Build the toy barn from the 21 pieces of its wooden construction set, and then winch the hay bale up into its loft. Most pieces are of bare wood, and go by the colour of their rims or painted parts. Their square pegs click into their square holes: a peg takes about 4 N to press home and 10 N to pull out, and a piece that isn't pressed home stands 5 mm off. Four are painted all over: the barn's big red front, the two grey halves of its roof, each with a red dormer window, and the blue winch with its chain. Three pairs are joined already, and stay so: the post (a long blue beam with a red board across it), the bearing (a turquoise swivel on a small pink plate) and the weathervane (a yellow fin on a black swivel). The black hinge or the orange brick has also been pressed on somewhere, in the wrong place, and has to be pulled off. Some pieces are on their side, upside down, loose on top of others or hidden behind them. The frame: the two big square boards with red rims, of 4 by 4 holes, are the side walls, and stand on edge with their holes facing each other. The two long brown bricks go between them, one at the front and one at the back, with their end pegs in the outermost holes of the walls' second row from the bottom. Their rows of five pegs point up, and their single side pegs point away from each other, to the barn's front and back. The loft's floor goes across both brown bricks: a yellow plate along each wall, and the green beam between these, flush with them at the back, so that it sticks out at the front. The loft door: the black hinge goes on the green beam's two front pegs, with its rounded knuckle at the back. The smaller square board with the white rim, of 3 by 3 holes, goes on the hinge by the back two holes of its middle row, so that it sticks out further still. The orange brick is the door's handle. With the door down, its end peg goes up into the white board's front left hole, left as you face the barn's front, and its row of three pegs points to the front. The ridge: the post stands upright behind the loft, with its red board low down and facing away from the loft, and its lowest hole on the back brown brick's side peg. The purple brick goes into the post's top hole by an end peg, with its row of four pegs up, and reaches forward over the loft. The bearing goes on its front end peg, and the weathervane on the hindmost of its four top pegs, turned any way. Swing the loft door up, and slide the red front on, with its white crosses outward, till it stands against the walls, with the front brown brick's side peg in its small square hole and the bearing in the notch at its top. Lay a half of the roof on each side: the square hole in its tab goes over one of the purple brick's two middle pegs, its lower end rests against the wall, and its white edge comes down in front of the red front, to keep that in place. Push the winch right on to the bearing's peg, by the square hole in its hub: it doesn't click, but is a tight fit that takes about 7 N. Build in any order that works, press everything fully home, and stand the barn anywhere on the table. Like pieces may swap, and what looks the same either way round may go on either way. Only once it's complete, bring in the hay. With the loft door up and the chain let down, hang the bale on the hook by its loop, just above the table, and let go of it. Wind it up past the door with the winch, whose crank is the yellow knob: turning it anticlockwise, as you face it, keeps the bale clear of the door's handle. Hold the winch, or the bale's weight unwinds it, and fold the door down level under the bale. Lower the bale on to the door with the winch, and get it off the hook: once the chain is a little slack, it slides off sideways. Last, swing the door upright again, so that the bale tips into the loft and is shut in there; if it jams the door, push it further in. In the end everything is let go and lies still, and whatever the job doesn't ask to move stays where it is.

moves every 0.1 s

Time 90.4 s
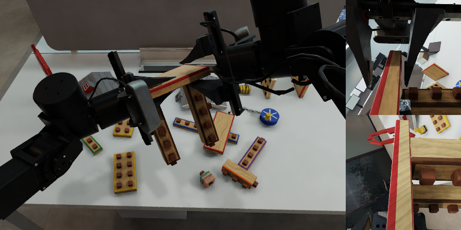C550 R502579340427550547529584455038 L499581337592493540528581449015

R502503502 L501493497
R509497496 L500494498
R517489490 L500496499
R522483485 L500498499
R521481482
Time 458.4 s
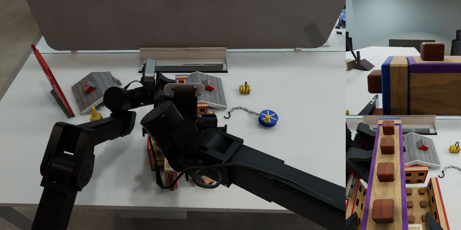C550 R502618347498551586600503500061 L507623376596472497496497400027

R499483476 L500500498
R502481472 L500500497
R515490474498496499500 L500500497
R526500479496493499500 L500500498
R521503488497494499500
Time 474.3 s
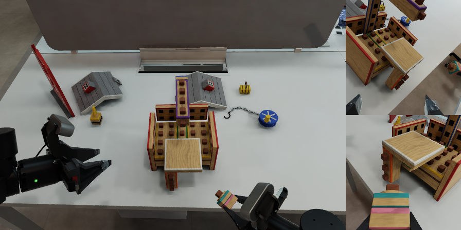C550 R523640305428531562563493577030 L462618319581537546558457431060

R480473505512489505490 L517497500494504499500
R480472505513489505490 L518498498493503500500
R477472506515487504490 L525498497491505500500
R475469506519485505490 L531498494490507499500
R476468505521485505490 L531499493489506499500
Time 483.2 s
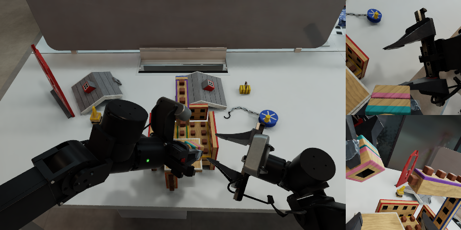C550 R515619328407491536537465586054 L509613319578549538559461429031

R505498533489500504500 L500487515514491502490
R505497531491500504500 L500487513513492502490
R504496530492500504500 L499484513514492501490
R504497533491499504500 L498482513514491501490
R505497530492499504500 L498483512513491501490
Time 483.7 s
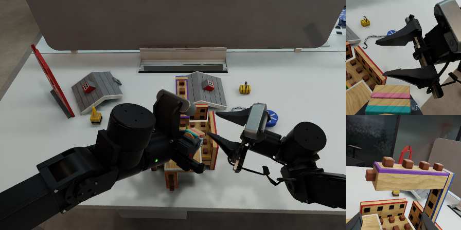C550 R518619344408490537539480590054 L510609325571543556568477431031

R503498531493498504500 L497483512513490501490
R501498534493497505500 L496482512514489500490
R501498529494498504500 L496483511512490500490
R494496527498495504500 L497486511512489500490
R486494530501491505500 L498488512513488500490
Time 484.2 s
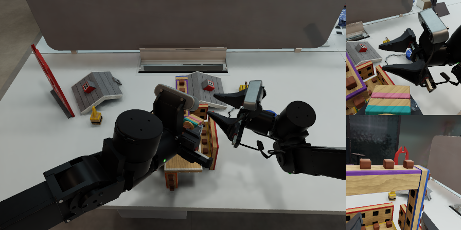C550 R517618360406487532534489593054 L509603330561532573578490439031

R487496524501492504500 L499491511511489500490
R486498519501492504500 L499495512511487499490
R483499520502491504500 L500498513513485499490
R482505520501490503500 L498501512514482499490
R482507517501489503500 L495500509514481498490
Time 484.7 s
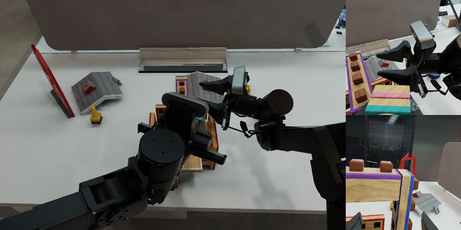C550 R510620371404481518520489597054 L510604335543517589590501456031

R484507513500490503500 L492500504513480496490
R485507510498490503500 L490501501511479496490
R487503507497491503500 L487509497509480496490
R490501504495492502500 L485514495508482495490
R493499502496494502500 L487513496506485496490
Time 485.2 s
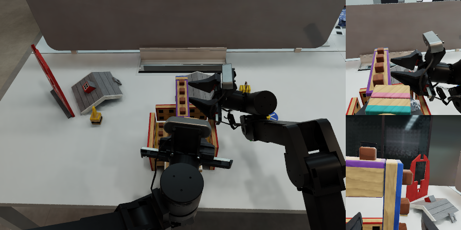C550 R504624376403477505506493600054 L506610335517502599599502483031

R495497501497496501500 L490509500504490496490
R495497500497497501500 L491507503502493497490
R496497500497498501500 L493508503501495498490
R497498501498498501500 L494507503501496499490
R497498501498498501500 L495507504501496499490
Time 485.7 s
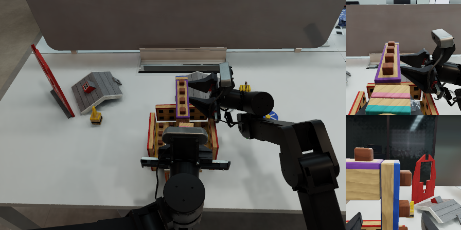C550 R503624376403476501502497600054 L504614335508498600600499492031

R497497501 L495506504501496499490
R497497501498499501500 L495506503501496499490
R497497501498499501500 L494506503501496499490
R498498500 L495504502
R498497500 L496501501
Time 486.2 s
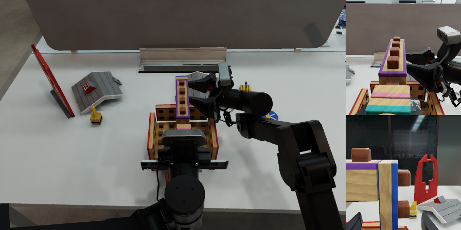C550 R502624376403476500500499600054 L503616337504497600600498496031

R499497501 L498500501
R498497501 L498500501
R499497501
hold
R500498501
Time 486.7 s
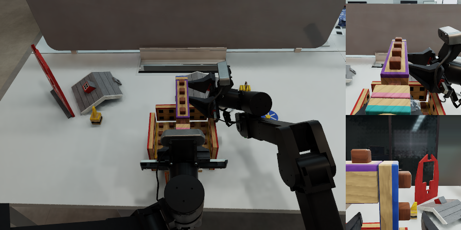C550 R502624376403476499500499600054 L502616337503497600600498497031

R500498501
R500498501
hold
hold
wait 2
R496498500
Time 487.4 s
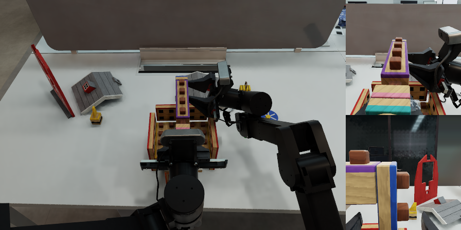C550 R502624376403475500500500600054 L502616337503497600600498497031

R493497501
R491497501
R492496501
R493496501
R493496501501499500500
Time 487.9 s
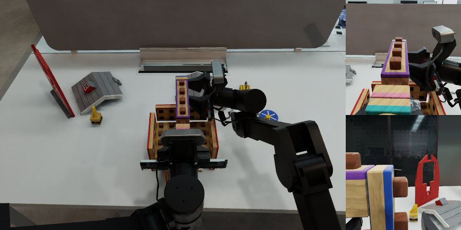C550 R498623377403475500500501600054 L502616337503497600600498497031

R494496501
R497500500
R499504501
R500504501
R500504501
R500504500
R500504500
R500503500
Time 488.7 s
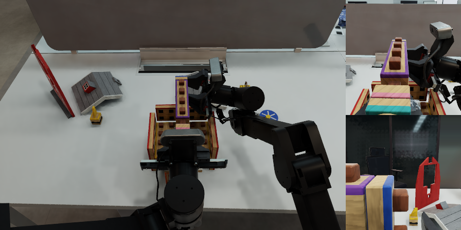C550 R497622377403475499499500600054 L502616337503497600600498497031

R500503500
R500502500
hold
hold
R500500500500500500460
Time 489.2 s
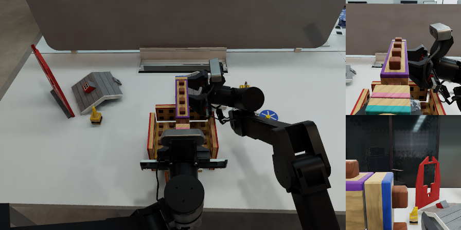C550 R497622377403475499499500600047 L502616337503497600600498497031

R500500500500500500460
R500500500500500500461
R500500500500500500475
R500500500501500500475
R500500500500500500475
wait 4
L500502502502499500490
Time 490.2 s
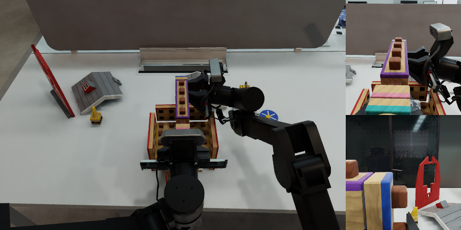C550 R497622377403475499499500600027 L502617337503497600600498497031

L500503505503499500490
L499502504
hold
hold
hold
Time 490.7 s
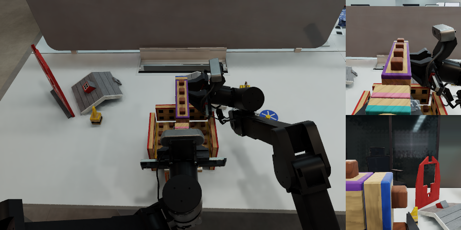C550 R497622377403475499499500600027 L502617338502494600600498498031

hold
hold
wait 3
L501500502
L501499504
L501499505
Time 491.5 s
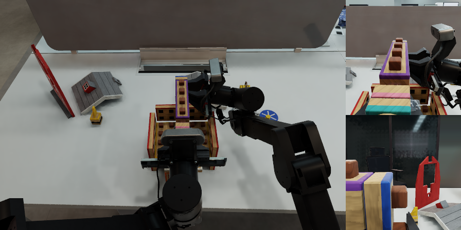C550 R497622377403475499499500600027 L502617339503494600600498497031

L501499505
L501500505
R500500498 L500500506
R500500498 L500500505
R499500497 L500500504
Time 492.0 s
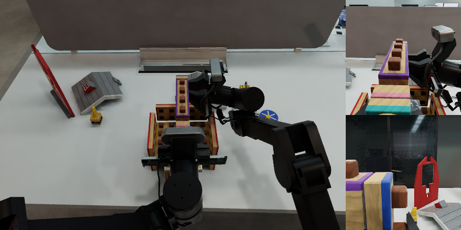C550 R497622378403475500500501600027 L502617340502494600600498497031

R499500497 L500500504
R499500497 L500500504
R499500497 L500500503
R499500497 L500500503
R499500497 L500500503
R499499497 L500500503
R499499498 L500500503
R499500498 L500500503
R499500498 L500500499
R499499498 L500500495
R499499498 L500500494
L499499495
L499497496
L499498499
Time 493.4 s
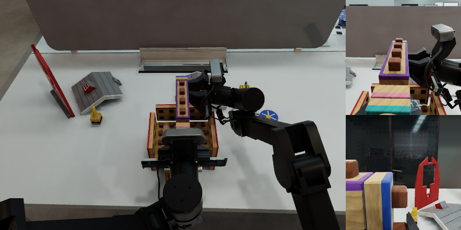C550 R497622377403475499499500600027 L502617339503494600600498497031

L499499503
L499499504
L500499504
L500499505
L500499506
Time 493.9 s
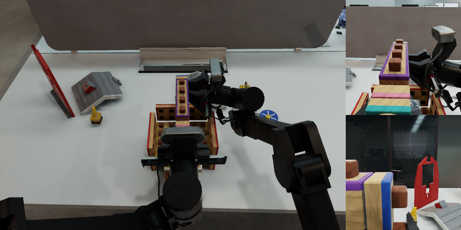C550 R497622378403475500500501600027 L502617340502494600600498498031

L500500504
R500500498 L500501503
R500500497 L500501503
R500500497 L500501503
R499500497 L500501503
R499500497 L500501503
R499500497 L500501503
R499500498 L500501503
R499500498 L500501503
R499500497 L500501503
R499500498 L500501501
L501501500
R500500498
R500500498 L500501500
hold
L499502501
L499501501
L498501501
L498500501
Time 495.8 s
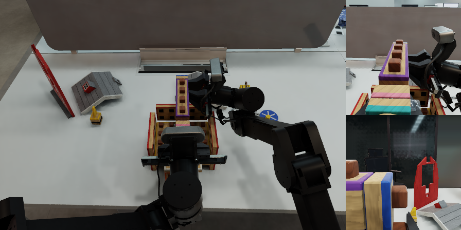C550 R497622378403475500500501600027 L502617340503494600600498497031

L498499501
L499499501
R501500503 L499497500
R501500503 L500497499
R501500502 L501498499
R501500502 L501498500
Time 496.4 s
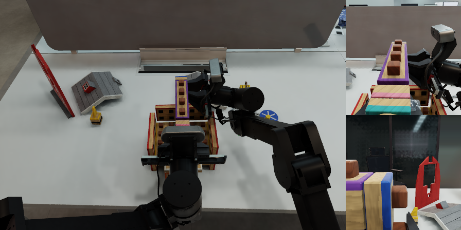C550 R497622377403475499499499600027 L502617340503495600600499497031

R501500502 L502499499
L502500499
L502501499
L502501499
L501502499
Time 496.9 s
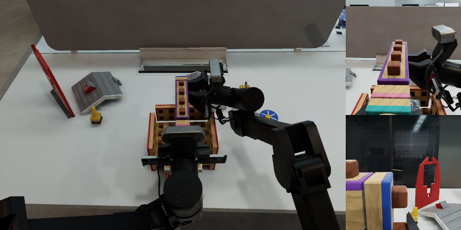C550 R497622377403475499499500600027 L502617340502494600600498498031

L500502499
L499503499
L499501501
R500500500 L500498503
L500498502
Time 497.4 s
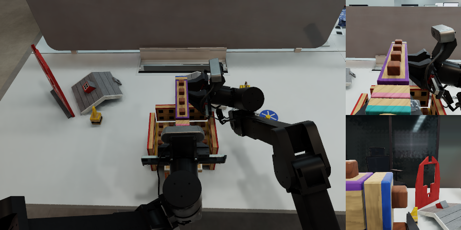C550 R497622377403475499499500600027 L502617340502494600600498497031

hold
hold
hold
hold
hold
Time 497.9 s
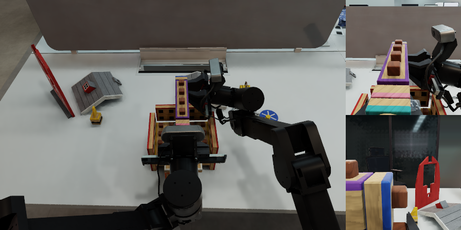C550 R497622377403475499499500600027 L502617340502494600600499497031

hold
R499500495504499499490 L499499502
R497500491507498499490 L498499504500499500490
R496500489508497498490 L497499504
R496500489508497498490 L497500503
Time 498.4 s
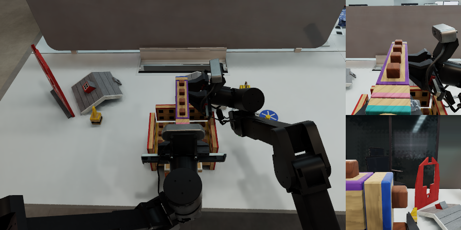C550 R497622377403475499499499600027 L502617341503495600600500497031

R496500487509496498490 L497499503
R495500484511495497490 L496499505501498499490
R494500481513494497490 L496499506
R493500478515494496490 L495499507501497499490
R492501478515493496490 L495499506
R491501478515493496490 L494499506
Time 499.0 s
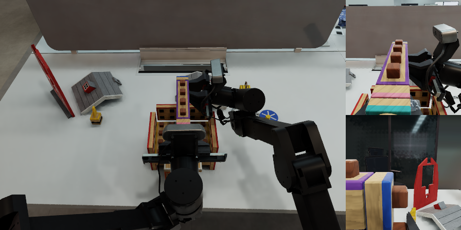C550 R497622377403475500500498600027 L503617341503495600600499497031

R491501478514493496490 L494499506
R491501478514493496490 L494499506
R491501478514493496490 L494499506
R491501478514493496490 L494499506
R491501478514493496490 L494499506
R491501478514493496490 L494499506
R491501478514493496490 L494499506
R491501478514493496490 L494499506
R491500478514493496490 L494499506
R493500483510495496490 L496498504501499499490
R494501487507496497490 L497498502
R495501491505496498490 L499498500500500498490
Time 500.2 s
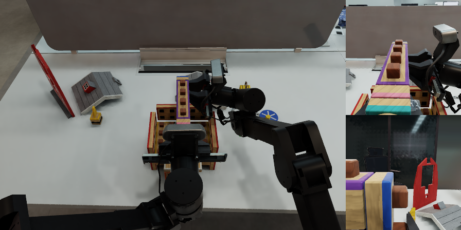C550 R497622377403475500500497600027 L503617341503495600600499497031

R495500491505496498490 L499498500
R496500493503497499490 L499499501
R497500496501498499490
R497500499499499500490 L499499501
R498500502498500500490 L499499501
R499500503497500501490 L499499500
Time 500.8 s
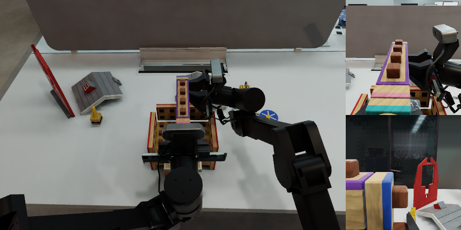C550 R497622377403475500500498600027 L503617342503495600600499497031

R499500502
hold
hold
hold
hold
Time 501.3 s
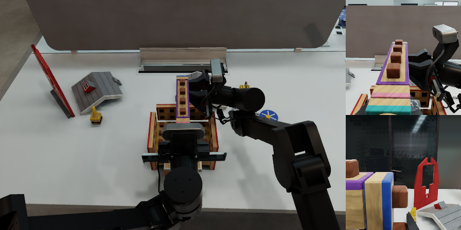C550 R497622377403475499500499600027 L503617342503495600600499497031

hold
hold
L500499500500500500532
L500499501500500500532
L501500490500500500525
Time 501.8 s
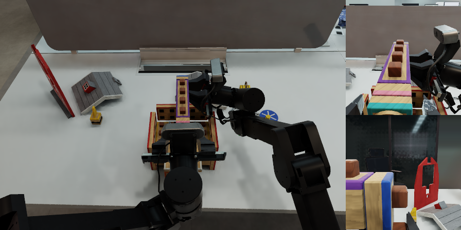C550 R497622377403474499500499600027 L502617341502495600600498498058

L503501479500501500506
L503508469498501500500
L503515467496502501500
L501515475497501501500
L500524483495501502500
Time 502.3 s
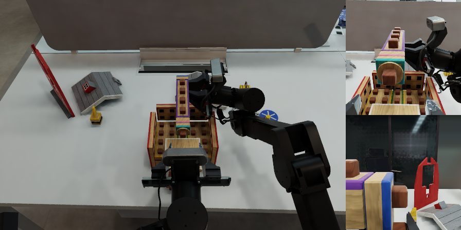C550 R497622377403474499500499600027 L503621328504498600600497496061

L500532486493502501500
L500536486492502502500
L499538488492502501500
L497540490493501501500
L496541492493501502500
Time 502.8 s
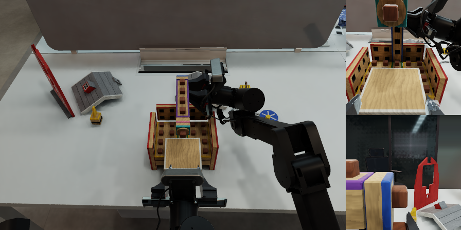C550 R497622377403474499500499600027 L503636323506508599600496494061

L495541492493501502500
L494541492493501502500
L494540491494501502500
L491539492494500502500
L491536493495500501500
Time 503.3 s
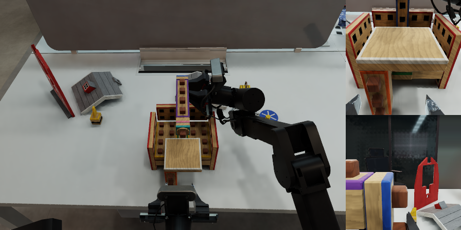C550 R497622377403474499500499600027 L499653319506517598600496495061

L491532495496500502500
L493526495496500502500
L496515497
L495514499
L494516500498500502500
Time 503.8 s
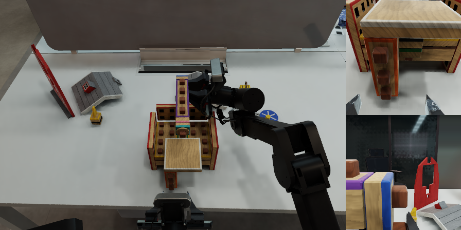C550 R497622377403474500500500600027 L497661318505520598600496495061

L495516500498500502500
L495513500
L495512500498500502500
L495511501
L495512501498500502500
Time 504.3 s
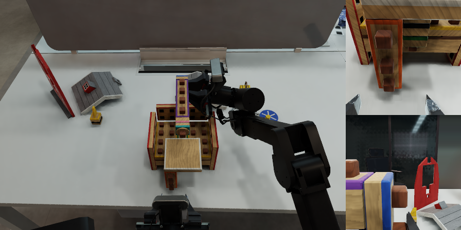C550 R497622377403474500500500600027 L496665318505522597600496496061

L495512500498500502500
L496509500
L497506500
L497505500
L498505499
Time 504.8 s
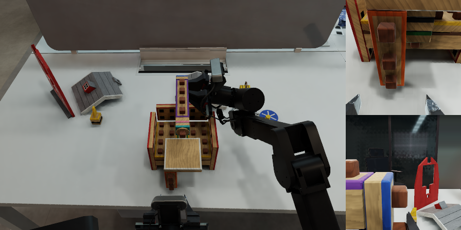C550 R497622377403474500500500600027 L495667318505523597600496496061

L498505499
L497505499
L498504499
L499503500
hold
hold
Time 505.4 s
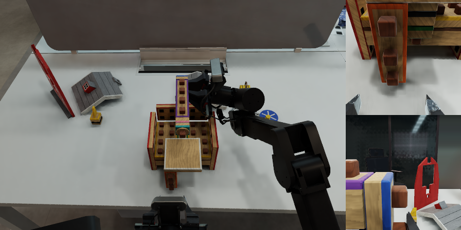C550 R497622377403474500500500600027 L494668318505523597600498496061

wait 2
R500500500500500500534
R500501499499500500534
R509501500501502500527
R522500504503504499507
R533493506504507498500
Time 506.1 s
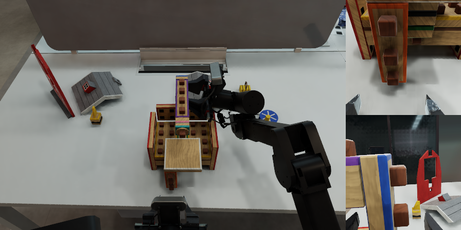C550 R499626377403477501500506600059 L494668318505524597600498496061

R538486507505508498500
R539477509505510497500
R539473511504511497500
R543465510503513497500
R547461508503515497500
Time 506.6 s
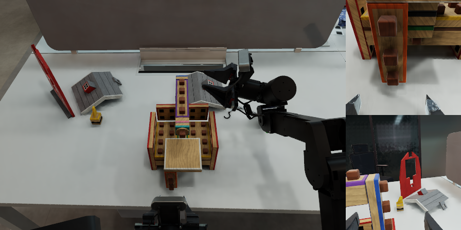C550 R518616381403482516515507599059 L494668318505524597600498496061

R551461504503516496500
R553462501502517496500
R547470497502516496500
R540476494502514496500
R536480493502512496500
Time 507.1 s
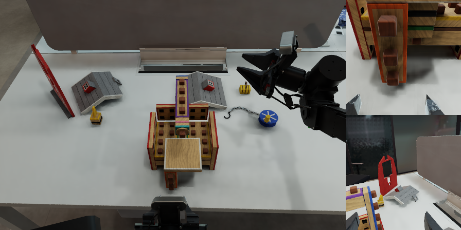C550 R539603379408489538537508593059 L494668318505524597600498496061

R523486496503508497500
R523487492502509497500
R530487486501511496500
R535482482502512495500
R525487490504509496500
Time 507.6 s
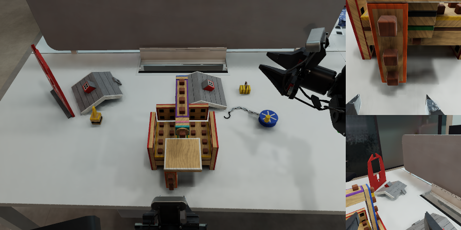C550 R551597373413494550549508587059 L494668318505524597600498496061

R521493488502508496500
R525495481501509495500
R532490475502511494500
R522492485503508495500
R518498483501508495500
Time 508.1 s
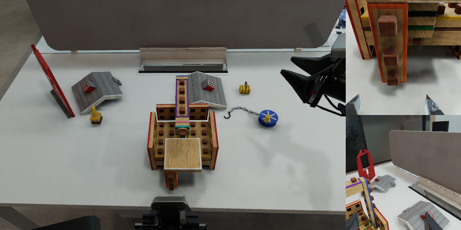C550 R560596364420500560560508580059 L494668318505524597600498496061

R520502476499509494500
R525499470500510493500
R517498481502507495500
R514503480501507495500
R516507474500508494500
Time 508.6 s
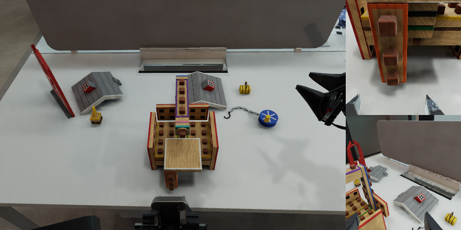C550 R568598353428508569570507571059 L494668318505524597600498496061

R519506468500509493500
R513504480500506495500
R510507480500506495500
R510512473499507494500
R512513467499508493500
